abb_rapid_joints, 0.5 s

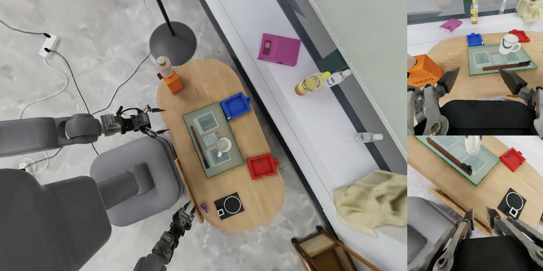R joints -96 37 4 120 16 -31 11, 252 -197 118, 51 22 -83, 67 -70 23, 30. L joints 113 -73 -29 -123 -8 13 -2, 297 222 193, 81 -10 -58, -13 -99 -2, 88. Camera 411 54 841, 2 6 -100, 93 -37 0
T_ROB_R: MoveAbsJ [-96.1,37.3,3.6,119.7,15.6,-31.1,10.9], vmax, fine, tool0;
T_ROB_R: g_MoveTo 30.1;
T_ROB_L: MoveAbsJ [112.7,-73.0,-28.7,-122.9,-8.3,13.0,-2.3], vmax, fine, tool0;
T_ROB_L: g_MoveTo 88.2;

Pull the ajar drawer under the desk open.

T_ROB_R: MoveAbsJ [-79.3,33.4,-13.2,116.6,6.2,-41.5,0.7], vmax, fine, tool0;
T_ROB_R: g_MoveTo 30.0;
